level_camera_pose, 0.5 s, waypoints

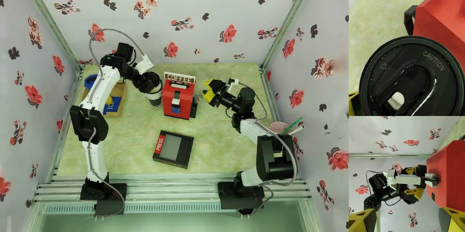R 131 721 547, -80 -1 60, 0 100 2, 60. L -133 768 622, 50 81 30, 55 -3 -83, 89. Camera 985, -1 87 49, 100 1 0
R533680387420499560500600502060 L467692406550581530555497417089

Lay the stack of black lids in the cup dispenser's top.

L467693406549581531554500416087
